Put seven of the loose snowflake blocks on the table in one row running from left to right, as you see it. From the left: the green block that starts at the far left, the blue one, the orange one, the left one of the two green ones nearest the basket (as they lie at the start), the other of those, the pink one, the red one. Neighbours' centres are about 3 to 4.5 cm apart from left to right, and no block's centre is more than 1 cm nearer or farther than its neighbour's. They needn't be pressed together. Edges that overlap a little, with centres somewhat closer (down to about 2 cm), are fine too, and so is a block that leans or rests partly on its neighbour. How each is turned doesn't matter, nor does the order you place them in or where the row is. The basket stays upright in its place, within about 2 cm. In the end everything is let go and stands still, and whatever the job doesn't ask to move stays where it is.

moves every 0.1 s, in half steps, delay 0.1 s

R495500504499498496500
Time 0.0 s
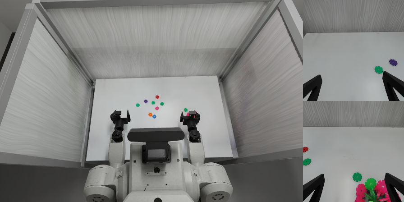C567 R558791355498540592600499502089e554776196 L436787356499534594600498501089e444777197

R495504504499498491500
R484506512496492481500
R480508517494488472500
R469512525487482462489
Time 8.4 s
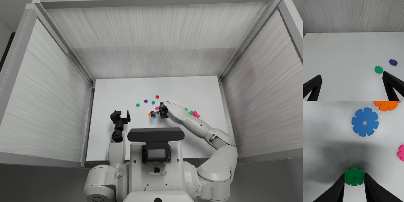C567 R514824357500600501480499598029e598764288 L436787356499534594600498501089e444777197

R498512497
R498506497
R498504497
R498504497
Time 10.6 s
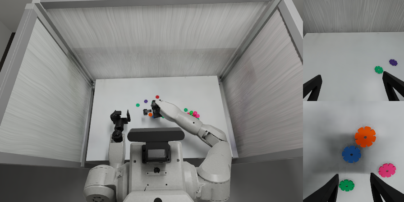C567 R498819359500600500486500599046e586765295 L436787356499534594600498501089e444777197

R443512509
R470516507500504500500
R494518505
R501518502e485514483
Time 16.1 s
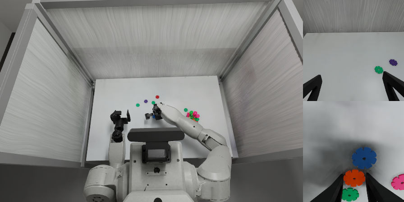C567 R503826356500600500472500596038e588769288 L436787356499534594600498501089e444777197

R497478500500500500507
R478462514
R460450527
R425452547e447480570
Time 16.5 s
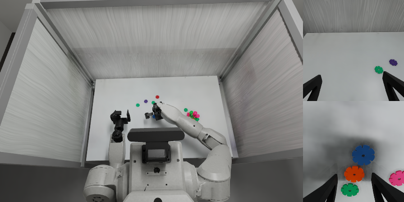C567 R502822356501600499472501596050e587768291 L436787356499534594600498501089e444777197

R397458559e420478580
R380474570
R372482575
R374494569
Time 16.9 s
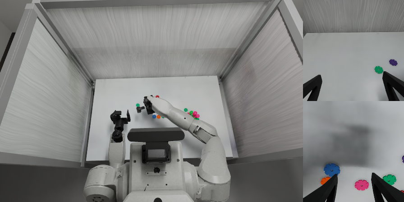C567 R485817367501600500473500596050e572764304 L436787356499534594600498501089e444777197

R376502565e370474552
R396510551e389474541
R414510542e407478528
R449512525
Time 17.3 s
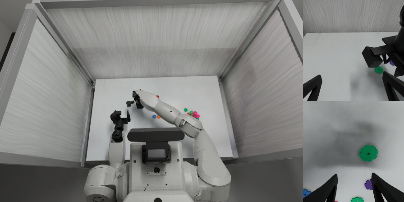C567 R465819379501600501473500596050e552761312 L436787356499534594600498501089e444777197

R474518509
R497522502
R502524499
R499518496
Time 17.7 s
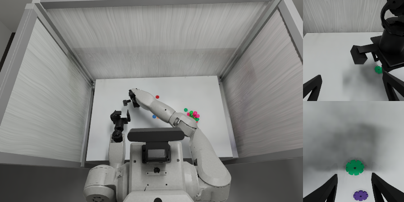C567 R461821382501600501472499596050e544760313 L436787356499534594600498501089e444777197

R499512496
R495506496
R495502496
R496500498
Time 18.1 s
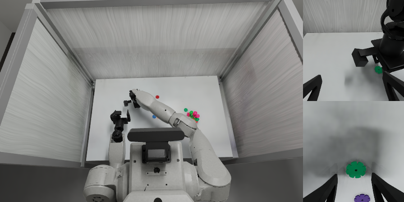C567 R461824381501600501472499596050e544760312 L436787356499534594600498501089e444777197

hold
R496500498
R498500497
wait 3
R497506500
R493512500
R492516499
R493514497
R496514498
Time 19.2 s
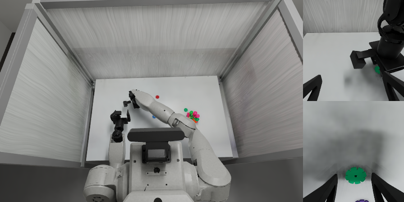C567 R460826381501600501472499596050e542761312 L436787356499534594600498501089e444777197

R500514500
R500512500500500500479
R500512500500500500478
R502510503503500500482
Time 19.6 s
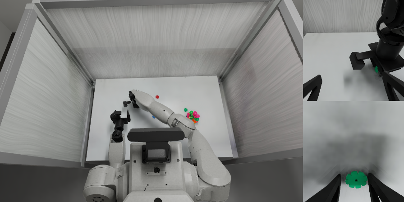C567 R459827381500600499472501596035e541761311 L436787356499534594600498501089e444777197

R501510504503500500492
R504498505503500500493
R504484505504500499493
R502470503
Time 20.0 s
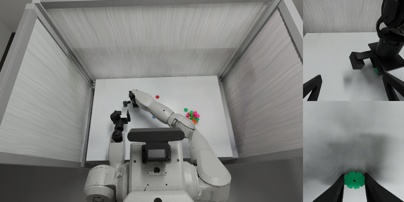C567 R459827381500600499472501596030e541761311 L436787356499534594600498501089e444777197

R502460503e520484520
R506474508e516486518
R509484513
R507494510
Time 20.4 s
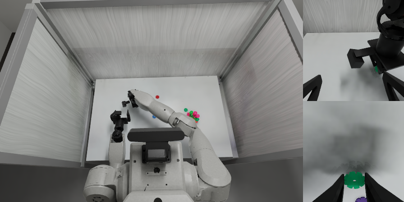C567 R458822380500600500471500596030e543759313 L436787356499534594600498501089e444777197

R506500505
R505500504
R504500502
R504500502
R504500502
hold
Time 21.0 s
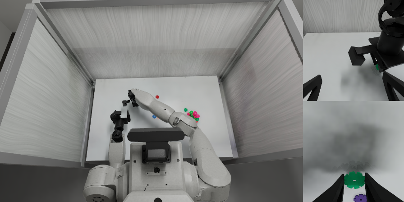C567 R459821381500600501472499596030e544759314 L436787356499534594600498501089e444777197

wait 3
R513498488
R524494475
R552492450
R576496431
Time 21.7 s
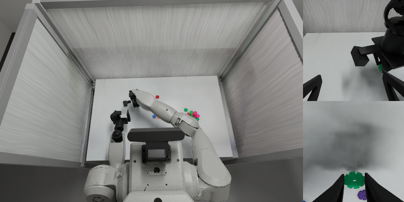C567 R461819378499600501472499596030e549760312 L436787356499534594600498501089e444777197

R591502417
R596508418
R582516429
R564522439
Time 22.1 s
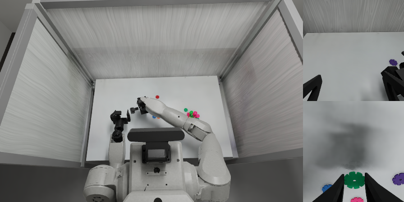C567 R477819363500600501472499596030e568764306 L436787356499534594600498501089e444777197

R539524462
R520522476
R503520490
R498518497
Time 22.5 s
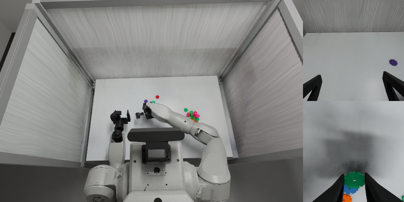C567 R485823356501600500473500596030e578766300 L436787356499534594600498501089e444777197

R497516500
R496516498
R495510496
R493504497
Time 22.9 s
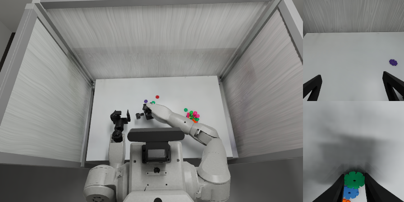C567 R486826356501600501473500596030e577767299 L436787356499534594600498501089e444777197

R493500497
R494500499
R494500499
R494500499
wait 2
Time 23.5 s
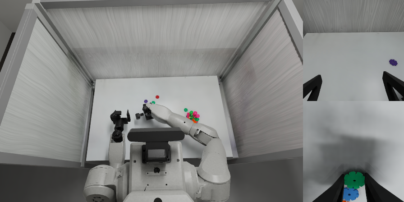C567 R485826356500600501472500596030e577767298 L436787356499534594600498501089e444777197

hold
hold
R500500500500500500517
R500502500500500500517
R500492500500500500517
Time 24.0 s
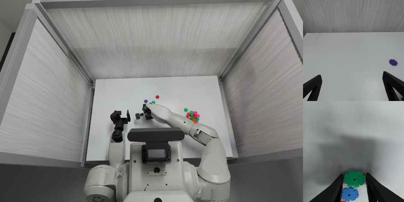C567 R485826356500600501472500596039e577767299 L436787356499534594600498501089e444777197

R500480500500500500507
R509462523
R517448544
R534450584
